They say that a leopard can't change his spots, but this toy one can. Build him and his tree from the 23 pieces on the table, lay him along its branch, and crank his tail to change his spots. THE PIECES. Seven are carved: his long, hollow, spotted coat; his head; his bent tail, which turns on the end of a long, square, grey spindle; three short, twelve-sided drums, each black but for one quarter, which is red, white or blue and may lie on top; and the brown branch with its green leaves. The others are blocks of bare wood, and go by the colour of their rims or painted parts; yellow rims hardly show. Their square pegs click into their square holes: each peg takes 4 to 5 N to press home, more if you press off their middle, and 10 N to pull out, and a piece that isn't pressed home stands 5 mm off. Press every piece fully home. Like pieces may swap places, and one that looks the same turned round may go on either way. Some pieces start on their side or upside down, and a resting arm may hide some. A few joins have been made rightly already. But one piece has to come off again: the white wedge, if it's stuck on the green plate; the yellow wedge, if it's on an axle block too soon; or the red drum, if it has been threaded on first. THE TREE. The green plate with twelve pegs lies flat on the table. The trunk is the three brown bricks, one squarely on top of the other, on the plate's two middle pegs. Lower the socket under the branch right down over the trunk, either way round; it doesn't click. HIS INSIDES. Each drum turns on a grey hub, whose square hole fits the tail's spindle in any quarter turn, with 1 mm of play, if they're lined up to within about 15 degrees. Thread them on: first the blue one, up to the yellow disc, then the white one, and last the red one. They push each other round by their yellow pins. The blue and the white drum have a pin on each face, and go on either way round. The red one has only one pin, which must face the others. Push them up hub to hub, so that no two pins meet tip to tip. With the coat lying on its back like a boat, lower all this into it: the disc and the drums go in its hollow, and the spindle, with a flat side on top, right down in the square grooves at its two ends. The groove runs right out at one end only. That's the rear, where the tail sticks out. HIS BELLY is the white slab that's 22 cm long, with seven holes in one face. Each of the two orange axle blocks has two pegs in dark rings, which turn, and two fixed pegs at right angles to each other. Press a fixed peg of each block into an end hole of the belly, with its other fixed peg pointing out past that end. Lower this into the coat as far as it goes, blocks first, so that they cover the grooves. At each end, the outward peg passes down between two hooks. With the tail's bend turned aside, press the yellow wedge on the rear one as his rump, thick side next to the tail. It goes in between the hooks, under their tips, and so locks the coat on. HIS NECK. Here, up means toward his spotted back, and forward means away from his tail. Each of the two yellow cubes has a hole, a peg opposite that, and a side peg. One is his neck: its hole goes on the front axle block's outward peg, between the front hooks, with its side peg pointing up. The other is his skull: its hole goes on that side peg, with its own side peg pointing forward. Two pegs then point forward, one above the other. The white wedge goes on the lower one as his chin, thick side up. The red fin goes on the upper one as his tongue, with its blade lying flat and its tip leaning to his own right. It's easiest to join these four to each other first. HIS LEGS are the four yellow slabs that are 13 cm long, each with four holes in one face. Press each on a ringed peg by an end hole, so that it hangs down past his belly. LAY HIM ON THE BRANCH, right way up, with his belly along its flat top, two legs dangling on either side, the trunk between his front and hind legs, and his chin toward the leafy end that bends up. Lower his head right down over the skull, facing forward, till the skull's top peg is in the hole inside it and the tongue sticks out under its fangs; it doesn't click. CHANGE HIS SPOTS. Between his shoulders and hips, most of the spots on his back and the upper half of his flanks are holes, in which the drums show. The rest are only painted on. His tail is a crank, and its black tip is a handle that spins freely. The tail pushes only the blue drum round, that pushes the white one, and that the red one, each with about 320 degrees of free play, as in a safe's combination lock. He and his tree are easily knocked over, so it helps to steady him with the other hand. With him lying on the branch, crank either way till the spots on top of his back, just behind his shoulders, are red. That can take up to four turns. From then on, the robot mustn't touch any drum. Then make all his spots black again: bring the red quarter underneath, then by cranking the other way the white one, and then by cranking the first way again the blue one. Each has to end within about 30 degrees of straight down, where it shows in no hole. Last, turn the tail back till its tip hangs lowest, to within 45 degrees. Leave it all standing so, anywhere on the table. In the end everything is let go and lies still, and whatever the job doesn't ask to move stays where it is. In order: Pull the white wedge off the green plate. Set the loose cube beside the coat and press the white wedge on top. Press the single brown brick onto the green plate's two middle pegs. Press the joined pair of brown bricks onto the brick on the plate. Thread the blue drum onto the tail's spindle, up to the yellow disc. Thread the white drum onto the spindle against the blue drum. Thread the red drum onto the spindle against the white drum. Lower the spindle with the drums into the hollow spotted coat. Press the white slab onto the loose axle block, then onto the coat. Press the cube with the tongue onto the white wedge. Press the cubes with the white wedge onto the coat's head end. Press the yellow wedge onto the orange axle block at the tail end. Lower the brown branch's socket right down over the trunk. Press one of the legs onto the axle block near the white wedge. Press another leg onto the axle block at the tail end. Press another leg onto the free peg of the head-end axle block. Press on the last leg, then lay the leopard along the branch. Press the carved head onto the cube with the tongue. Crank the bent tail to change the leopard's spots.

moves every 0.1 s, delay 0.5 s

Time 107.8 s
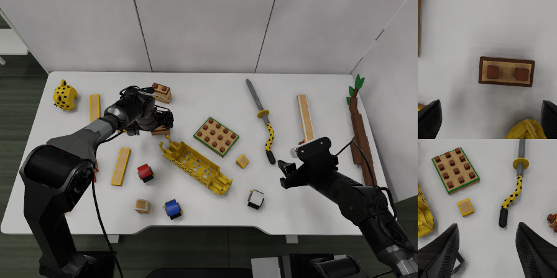C564 R552665315469572562591502542051 L458700354502599515598495520087

L501493508503501500500
L501493507503501500500
L501493507503501500500
L500493506503501500500
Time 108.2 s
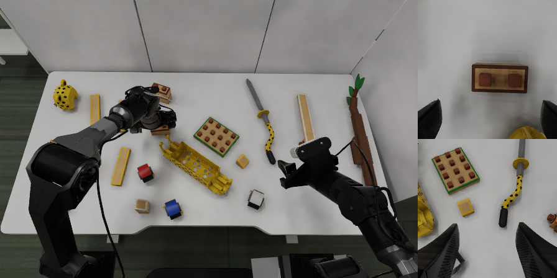C564 R552665315469572562591502542051 L459701356500599516599497516087

L500493506503501500500
L500493506503501500500
L500493506503501500500
L500493506503501500500
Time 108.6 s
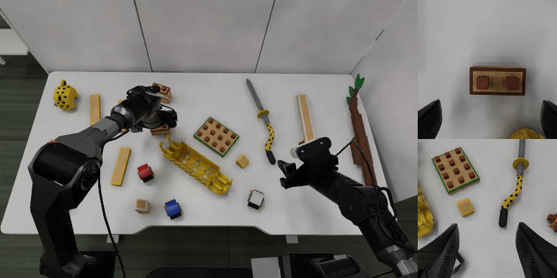C564 R552665315469572562591502542051 L460701357500599517599498515087

L500493506
L501494505
L501495504
L500496503
L500497502
L500497502
L500497502
L500497502
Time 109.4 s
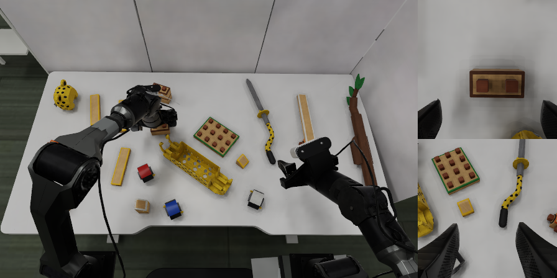C564 R552665315469572562591502542051 L460700358499598518599498514087

L500497502
L500497502
L500497501
L500498501
L500498501
L500498501
L500498500
L501507504
L502515507502500500500
L502515507
L501518505
L500519503
L500519503
L499515502
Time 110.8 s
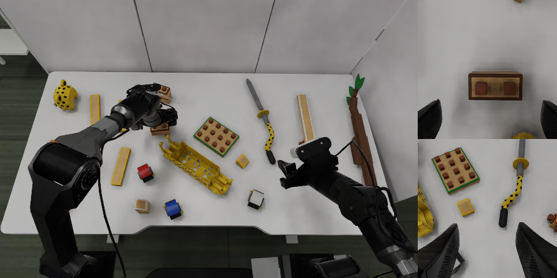C564 R552665315469572562591502542051 L460700359500598520599497513087

L498512501
L498511502
L498510502
L497512502
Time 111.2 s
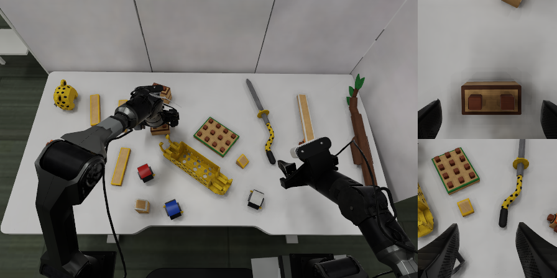C564 R552665315469572562591502542051 L461704361500598522599497512087

L497512502
L497510502
L498507502
L498505501
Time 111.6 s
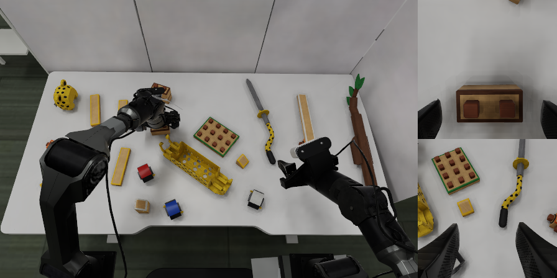C564 R552665315469572562591502542051 L461708362500598521599497512087

L498504500
L497504500
L497504500
L497504500
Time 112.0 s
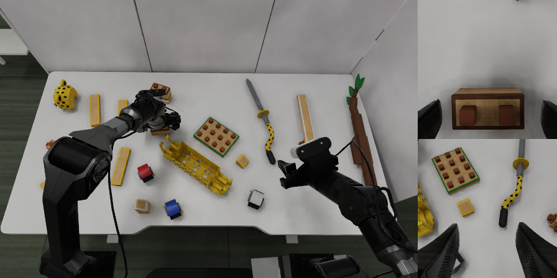C564 R552665315469572562591502542051 L462710362500598521599497511087

L497504500
L497504500
L498503500
L499502499
L499502500
L499502500
L499502500
L499502499
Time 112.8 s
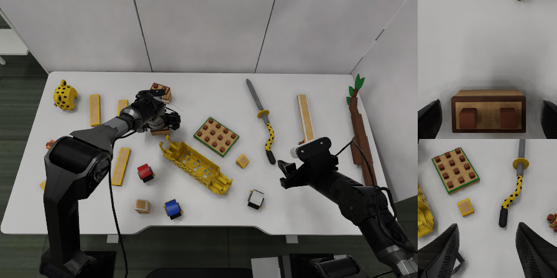C564 R552665315469572562591502542051 L461711363500598521599497512087

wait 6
L499502500
L499502500
L499502500
hold
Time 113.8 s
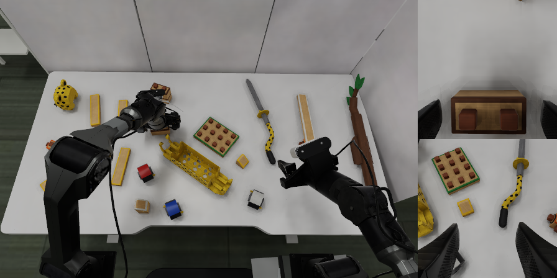C564 R552665315469572562591502542051 L461711363500598521599497513087

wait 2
L500501500499500500460
L500501500499500500460
L500500500500500500460
L500499500500500500460
L500499500500500500460
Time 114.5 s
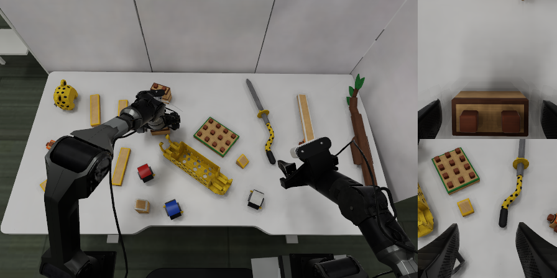C564 R552665315469572562591502542051 L461712363500598521599497513087

L500499500500500500460
hold
hold
hold
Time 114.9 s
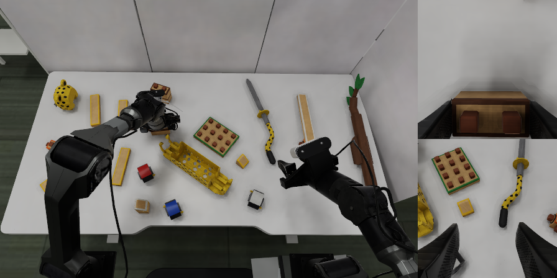C564 R552665315469572562591502542051 L461712363500598521599497513063

hold
L500487500
L500474499
L512466501500506500490
L525462503500511500490
L537471502500516500490
L546479499500520500490
L538489497500516500490
L537495495499516500490
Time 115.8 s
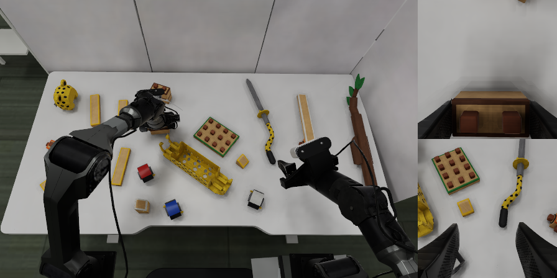C564 R552665315469572562591502542051 L461709363499598520599498513063

L539496494498517500490
L534496494499515500490
L537495492499516500490
L540495491499518500490
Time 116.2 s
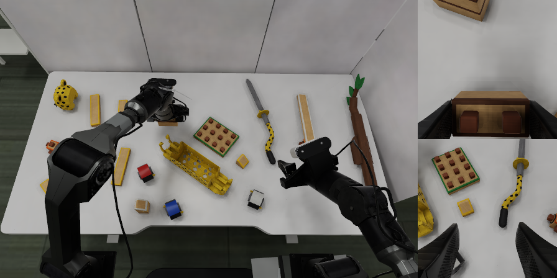C564 R552665315469572562591502542051 L471700365502598522600498497063

L534496492499515500490
L537496490499516499490
L540496488500518499490
L533496489500515499490
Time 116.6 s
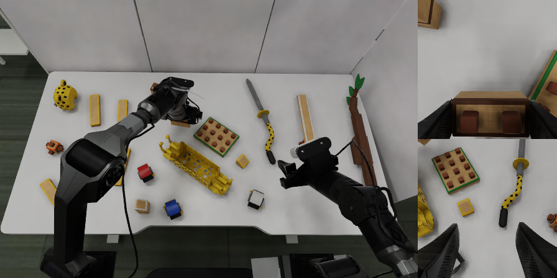C564 R552665315469572562591502542051 L480699364505598520598499482063

L532496488500515500490
L530496488499514500490
L528497488499513500490
L522497489499510499490
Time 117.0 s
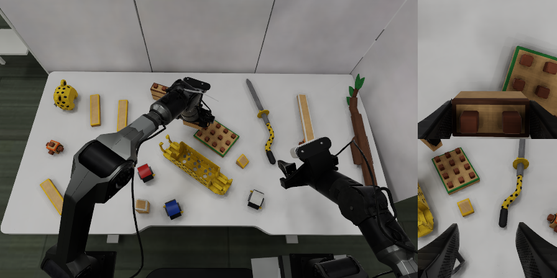C564 R552665315469572562591502542051 L491698363508598519594498467063

L518501491499508499490
L515504493500506499490
L513506493500506499490
L512505494500505499490
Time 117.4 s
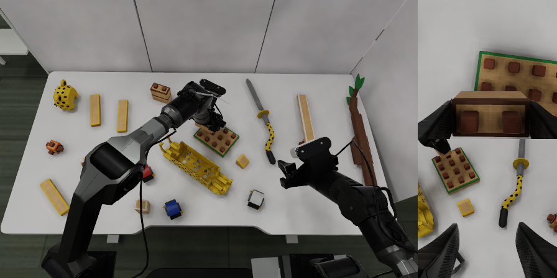C564 R552665315469572562591502542051 L502698360512598518587499450063

L510506495500504499490
L508508496
L507509496
L506510496
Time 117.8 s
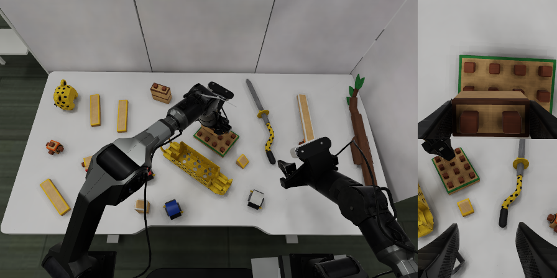C564 R552665315469572562591502542051 L506699358513598516583498444063

L505507495
L505504496
L505501496
L505500496
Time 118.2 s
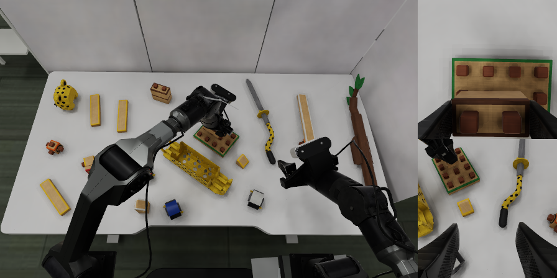C564 R552665315469572562591502542051 L508700357514598516581498442063

L505500496
L505500496
L505500496
L505500496
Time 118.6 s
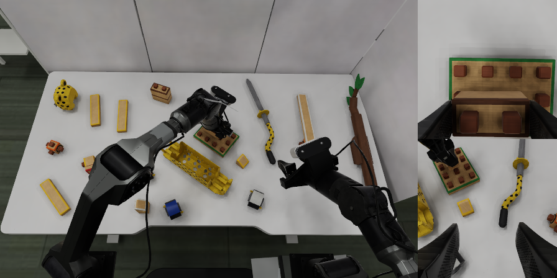C564 R552665315469572562591502542051 L508702357514598516581498442063

L505500496
L505501496
L503500498
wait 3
L501501501
L503501501
L502502501
